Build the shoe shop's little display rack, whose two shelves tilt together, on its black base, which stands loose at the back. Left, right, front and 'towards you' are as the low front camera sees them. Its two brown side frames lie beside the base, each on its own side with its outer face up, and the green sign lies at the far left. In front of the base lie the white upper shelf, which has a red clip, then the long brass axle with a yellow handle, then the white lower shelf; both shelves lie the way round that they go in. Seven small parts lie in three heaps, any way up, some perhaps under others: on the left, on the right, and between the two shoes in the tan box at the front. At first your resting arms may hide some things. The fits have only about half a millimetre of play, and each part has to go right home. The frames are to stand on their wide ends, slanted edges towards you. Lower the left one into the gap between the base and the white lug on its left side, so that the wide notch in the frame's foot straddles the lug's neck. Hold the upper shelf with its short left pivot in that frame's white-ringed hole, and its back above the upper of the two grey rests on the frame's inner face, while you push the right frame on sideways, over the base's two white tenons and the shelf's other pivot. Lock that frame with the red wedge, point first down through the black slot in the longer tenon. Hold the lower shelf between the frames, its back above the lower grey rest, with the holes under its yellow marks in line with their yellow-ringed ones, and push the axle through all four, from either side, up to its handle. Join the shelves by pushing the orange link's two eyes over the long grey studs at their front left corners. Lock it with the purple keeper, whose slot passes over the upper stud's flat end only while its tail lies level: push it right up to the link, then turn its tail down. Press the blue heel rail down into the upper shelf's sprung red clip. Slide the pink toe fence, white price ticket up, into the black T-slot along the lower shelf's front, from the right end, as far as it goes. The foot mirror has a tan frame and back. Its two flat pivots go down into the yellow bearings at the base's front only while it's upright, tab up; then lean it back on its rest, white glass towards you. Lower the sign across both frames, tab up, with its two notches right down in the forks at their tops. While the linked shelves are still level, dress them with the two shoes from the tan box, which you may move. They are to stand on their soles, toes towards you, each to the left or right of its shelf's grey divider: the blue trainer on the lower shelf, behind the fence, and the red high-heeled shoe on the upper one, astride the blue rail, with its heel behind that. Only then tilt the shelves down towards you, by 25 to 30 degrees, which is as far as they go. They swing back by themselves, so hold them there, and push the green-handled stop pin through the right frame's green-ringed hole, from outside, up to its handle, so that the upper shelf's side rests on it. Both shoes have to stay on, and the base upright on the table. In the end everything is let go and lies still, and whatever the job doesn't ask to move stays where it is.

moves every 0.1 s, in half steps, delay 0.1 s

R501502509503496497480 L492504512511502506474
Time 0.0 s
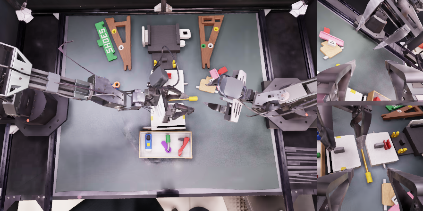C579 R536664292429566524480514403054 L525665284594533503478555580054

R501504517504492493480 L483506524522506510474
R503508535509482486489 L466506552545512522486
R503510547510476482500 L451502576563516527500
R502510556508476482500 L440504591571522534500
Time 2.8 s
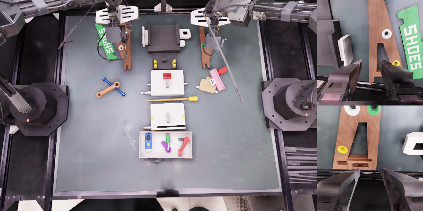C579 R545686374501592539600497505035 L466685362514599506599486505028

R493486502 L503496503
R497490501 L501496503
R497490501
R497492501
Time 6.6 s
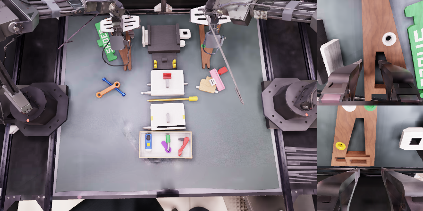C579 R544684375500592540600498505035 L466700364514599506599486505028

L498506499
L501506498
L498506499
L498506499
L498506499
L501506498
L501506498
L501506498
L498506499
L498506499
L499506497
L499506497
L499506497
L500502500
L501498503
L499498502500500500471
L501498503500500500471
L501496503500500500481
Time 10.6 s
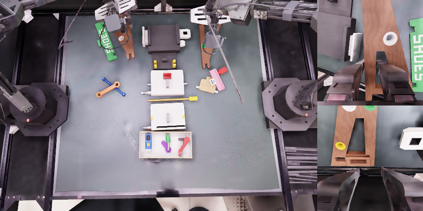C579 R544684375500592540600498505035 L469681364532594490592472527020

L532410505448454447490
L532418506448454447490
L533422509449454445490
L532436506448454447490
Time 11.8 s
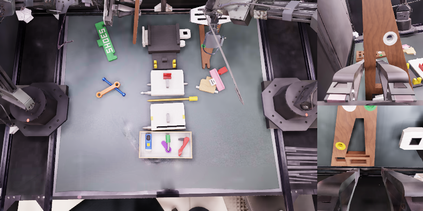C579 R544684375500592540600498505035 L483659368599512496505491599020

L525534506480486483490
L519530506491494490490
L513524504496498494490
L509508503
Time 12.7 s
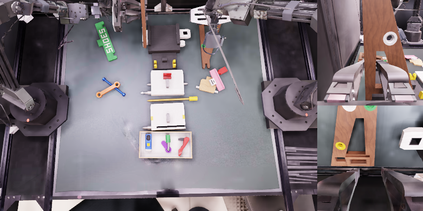C579 R544684375500592540600498505035 L488666370600503504496503600020

L503496497
L503498497
hold
hold
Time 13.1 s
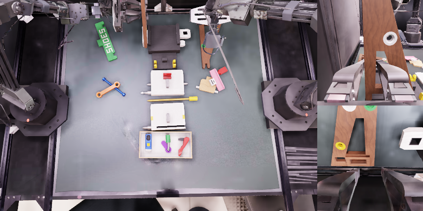C579 R544684375500592540600498505035 L488665370600502504496503600020

hold
L500504500502498501490
L499506497
L499516497502496501490
L499526496
L497534497
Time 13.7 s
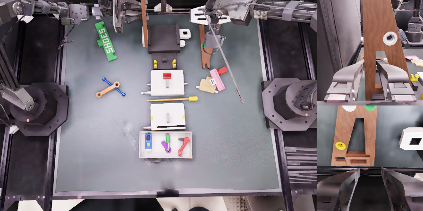C579 R544684375500592540600498505035 L488666370600502506494500600020

L497536497
L497538495
L499534497
L497526497
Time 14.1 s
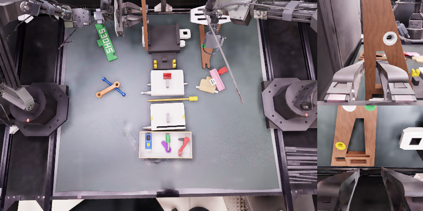C579 R544684375500592540600498505035 L488671370600501506494501600020

L498528499
L497522501
L498520499
L498520499
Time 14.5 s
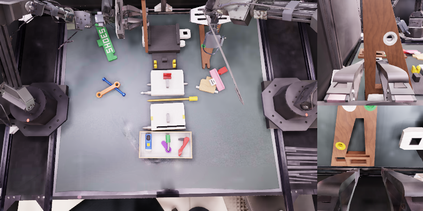C579 R544684375500592540600498505035 L488675370600501506494501600020

L498520499
L498520499
L498514499
L498508499
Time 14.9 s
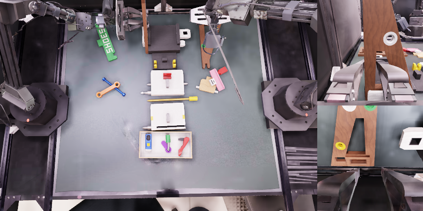C579 R544684375500592540600498505035 L488677370600501506494501600020

L498506499
L498506499
L498504499
L498506499
L498504499
L498504499
hold
L498504499
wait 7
R500508500
R500512500
R503528499
R504546499
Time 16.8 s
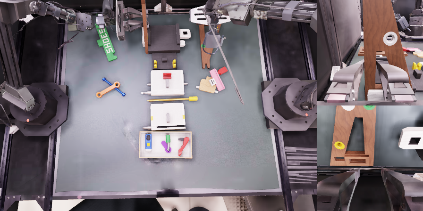C579 R543684375499591541600499505035 L488678370600501506494501600020

R508556496
R509554497
R510546495
R509540497
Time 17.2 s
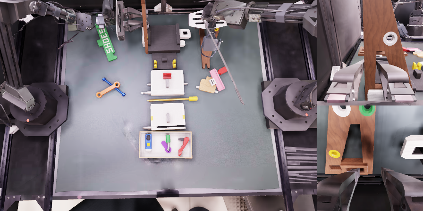C579 R543691375498591541600499506035 L488678370600501506494501600020

R510536495
R509534497
R508528494
R510528495
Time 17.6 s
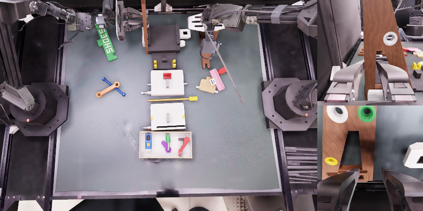C579 R543695375498591541600499506035 L488678370600501506494501600020

R510526495
R510524495
R510522495
R510520495
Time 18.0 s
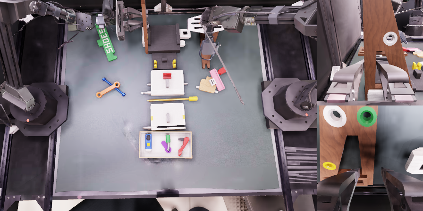C579 R543698375498591541600499506035 L488678370600501506494501600020

R510518495
R510514495
R510512495
R510512495
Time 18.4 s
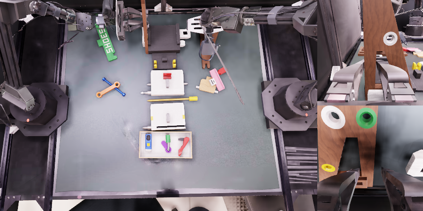C579 R543699376498591541600499506035 L488678370600501506494501600020

R510512495
R508510496
R505506497
R505506497
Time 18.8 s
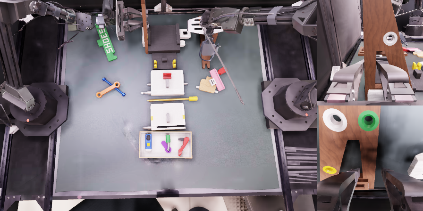C579 R543699375499591540600499505035 L488678370600501506494501600020

R503504499
R503504499
R503504499
R505504497
R503504499
R503504499
R503504499
R503504499
R503504499
R503504499
R505504497
R503504499
R503504499
R503504499
R503508499
R503512499
R505512497
R503512497
R506512496
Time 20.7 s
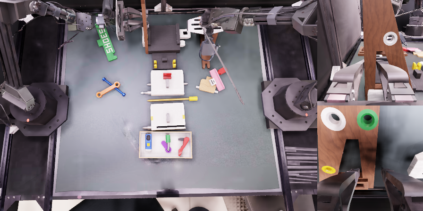C579 R543699376498591541600499505034 L488678370600501506494501600020

R506512496
R506512496
R506512496
R506512496
R506512496
R506512496
R506512496
R506512496
R506512496
R506512496
R506508496
R505506497
R507504498
R504500499
R504500499498502499466
R504500499498500499466
R504500499498500499480
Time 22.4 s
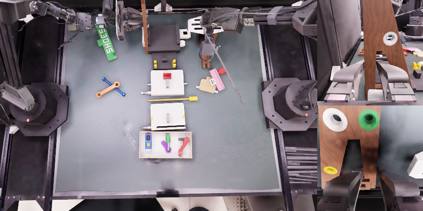C579 R543699375498591541600500505020 L488678370600501506494501600020

R504500499499500497482
R504500499499500497481
R506502500499500497481
R504502499
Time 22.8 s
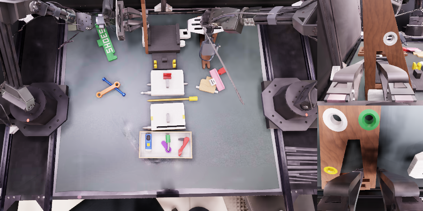C579 R543699375498591541600500505020 L488678370600501506494501600020

hold
hold
R504502499
hold
R504502499
hold
R504504499
R504502499
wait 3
R504502499
R504490499 L500500500500500500514
R502478501 L500498500500500500509
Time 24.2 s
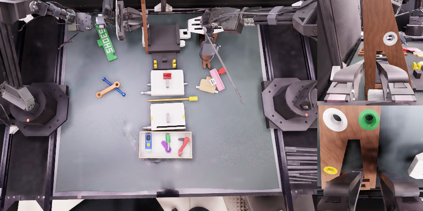C579 R544699375499592540600499506020 L488678370600502506494501600020

R502454501497504503490 L500498500500500500507
R496428505497506508490 L501484504
R487408508489518521490 L503484505
R476400509480526533490 L500484506
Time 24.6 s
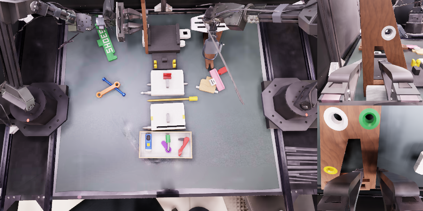C579 R547695374502594535600498502020 L488680369600504506494502600028

R474404508470538545490 L501486503
R476412509464544551490 L501488503
R475420506461546552490 L501490503
R475426506461548552490 L501492503
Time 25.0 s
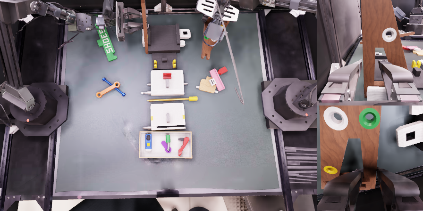C579 R547685373487598514596516476020 L488679369600503506494502600028

R474432508461548552490 L494494500
R474436508461548552490 L485494501
R476444509459548552490 L467498497
R478450508460548550490 L450498498
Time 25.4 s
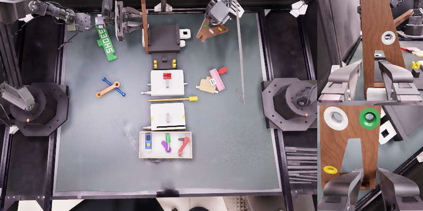C579 R545679372461592495577529443020 L487678369600502506494501600028

R482466504458548549490 L446476486504500499494
R483478501458548549490 L449454475507498498494
R484490499456548549490 L463424447505504497500
R487500502455548546490 L473408430503510497500
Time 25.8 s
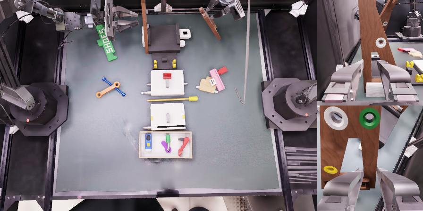C579 R543675371434574488548528417020 L478672366600501506494499600023

R487510500453548545490 L483420420484524505500
R489518502453548545490 L488440418465534516500
R480524504462540538490 L491468425449542531500
R475526506469532530490 L495486433445546545500
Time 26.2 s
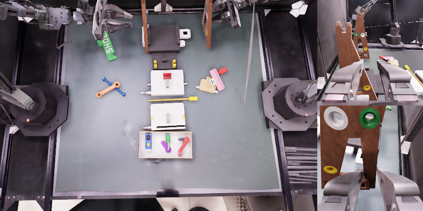C579 R542679371414551492516511402020 L475657353599504490509513599023

R462526506482518517490 L500496443450544555500
R454524504492506510490 L503500448458542562500
R456518500 L507504448469536568500
R461508504 L509506448476530572500
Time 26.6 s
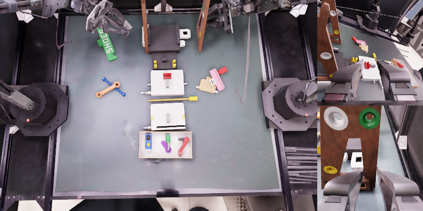C579 R538685371409541496504500400020 L475655342588527461521552583023

R475496506 L510512453485520577500
R481490506 L511514455491516577500
R484488505 L512518458499508578500
R484488503 L515518461507502578500
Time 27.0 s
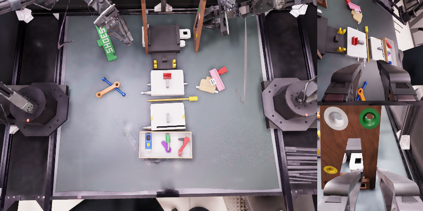C579 R535687372409541496504500400020 L476656332562557445500569572023

R484488503 L519522462516494579500
R485488501 L523522463522488577500
R489490502 L526528467533480572500
R493492502 L529532470540476568500
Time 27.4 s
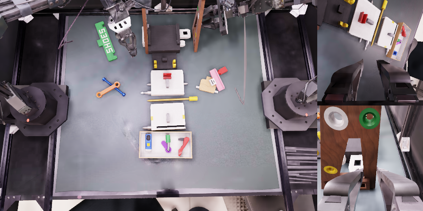C579 R534686372409540496505501400020 L478659323528583453462555574023

R497494501 L532538473547470560500
R499494502 L536540474552466553500
R499496502 L541540478559462543500
L545542479566462537500
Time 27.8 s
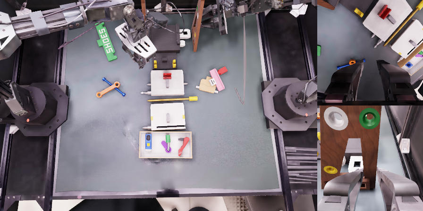C579 R534686372409540496505501400020 L482665316500598480431514571023

L548542482570460524500
L549542485575460515500
L556540489578460499500
L560542491582464490500
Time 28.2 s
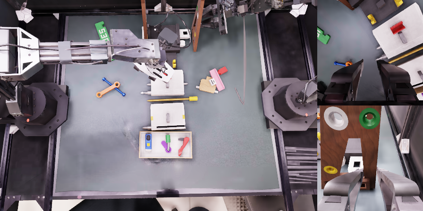C579 R533686372408540496505501400020 L488672312484597519414477545023

L563540496579466478500
L566540497580470468500
L570538500577474459500
L573536502573480453500
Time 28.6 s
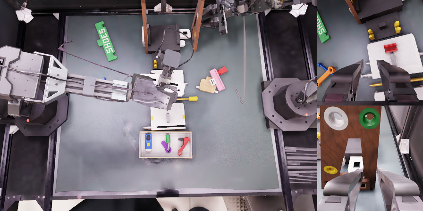C579 R533686372408540496505502400020 L497679311486580558403477509023

L560526503556490460500
L545520505541496472500
L530510506522500484500
L518506504511502493500
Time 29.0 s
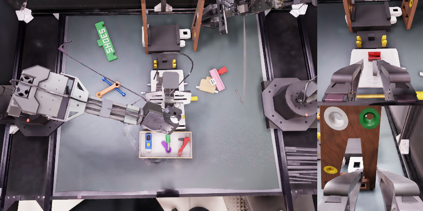C579 R533686372408540496505502400020 L505684311495561579400498496023

L513502504505502497500
L512502502
L512504502
L509504503
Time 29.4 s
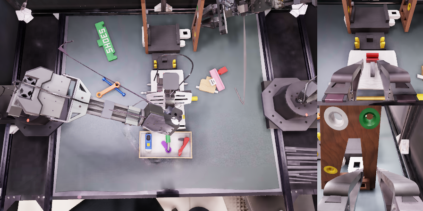C579 R533686372408540496505502400020 L506684311496560580400500495023

L508502501
L504502499
hold
hold
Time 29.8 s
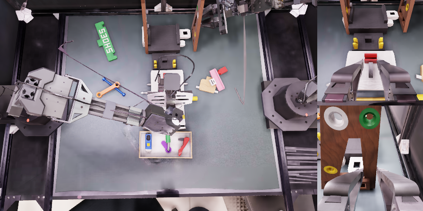C579 R533686372408540496505502400020 L507684311497559581400500496023

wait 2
L501508496
L501516496
L499526496
L499530496
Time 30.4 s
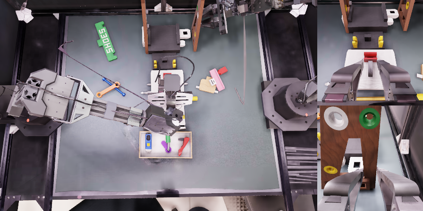C579 R533686372408540496505502400020 L507686311497559581400500496023

L499528497
L498524499
L498520499
L496520501
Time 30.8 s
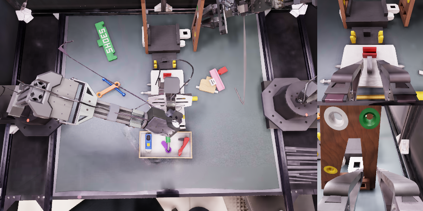C579 R533686372408540496505502400020 L507690311497559581400501496023

L495518503
L495518503
L495514503
L496512501
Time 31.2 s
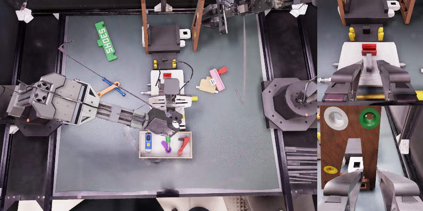C579 R533686372408540496505502400020 L508693310498559581400501496023

L496512501
L495508503
L497506501
L495506503
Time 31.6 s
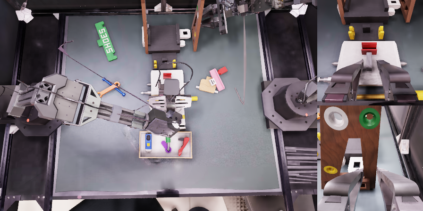C579 R533686372408540496505502400020 L508694311498559581400501496023

L495506503
L495506503
L495506503
L495506503
L495504503
L496504501
L496504501
L496504501
L496504501
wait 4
L498502499500500500477
L499502502500500500477
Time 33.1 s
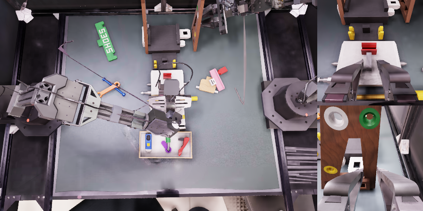C579 R533686372408540496505502400020 L507694311498558581400501497017

L500502500499500502489
L498502499499500502491
L498502499499500502491
L498502499499500502491
L501502498
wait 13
L499492502
L498480499
L500452506
L501424511
